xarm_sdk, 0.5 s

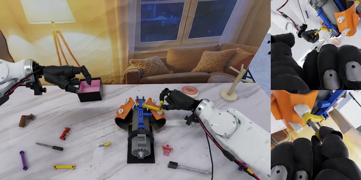R 528 -115 192, -5 88 -48, -100 -3 5, 9, tips -49 -119 188, -39 -136 193, -50 -116 104, -25 -109 113, -14 -106 108. L 486 180 328, -47 -81 -36, 88 -43 -20, 43, tips -28 111 211, -14 155 213, -23 116 122, -2 109 119, 11 106 111. Camera 88 -19 703, 71 2 -70, 1 -100 -2
right.set_servo_cartesian([527.8, -115.0, 191.7, 174.6, 61.3, -93.2])
right.set_gripper_position(85)
right.move_thumb(-48.5, -119.2, 187.7)
right.move_index(-38.6, -135.9, 193.3)
right.move_middle(-49.8, -115.8, 103.7)
right.move_ring(-25.4, -108.6, 112.9)
right.move_little(-14.0, -106.4, 107.5)
left.set_servo_cartesian([486.1, 179.6, 328.3, -150.9, 66.0, 91.1])
left.set_gripper_position(382)
left.move_thumb(-27.9, 111.1, 211.1)
left.move_index(-13.8, 155.3, 213.4)
left.move_middle(-23.3, 116.2, 121.6)
left.move_ring(-2.4, 109.3, 119.1)
left.move_little(11.2, 105.9, 111.3)

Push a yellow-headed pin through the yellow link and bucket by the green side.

right.set_servo_cartesian([525.5, -113.5, 174.1, 173.6, 61.1, -93.9])
right.set_gripper_position(0)
right.move_thumb(-48.6, -119.2, 187.7)
right.move_index(-38.7, -135.9, 193.4)
right.move_ring(-25.4, -108.7, 112.8)
left.set_servo_cartesian([486.0, 179.4, 328.3, -150.7, 66.0, 91.2])
left.set_gripper_position(400)
left.move_thumb(-27.5, 111.3, 211.0)
left.move_index(-13.5, 154.8, 213.2)
